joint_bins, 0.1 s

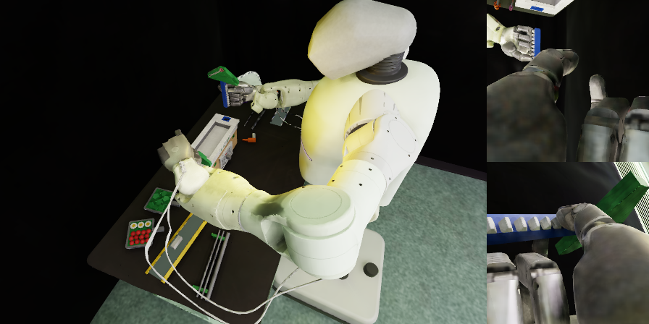R joints 25 -35 57 89 -48 -6 17, 518 -123 269, 28 87 40, -95 19 26, 20, tips -30 -83 197, -27 -108 198, -15 -76 100, 4 -80 92, 22 -87 79. L joints 130 -70 -54 98 -75 -25 22, 499 232 296, 29 -65 -70, 84 -18 51, 24, tips -33 88 194, -31 118 193, -12 79 98, 5 80 91, 24 86 80. Camera 148 690 863, 22 -61 -76, -94 -34 0

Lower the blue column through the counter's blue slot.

128 128 128 128 128 128 128 15 128 128 128 128 128 128 128 128 128 128 128 128 128 128 128 124 132 133 131 146 131 128 69 128 128 128 128 128 128 128 128 128 128 128 128 128 128 128
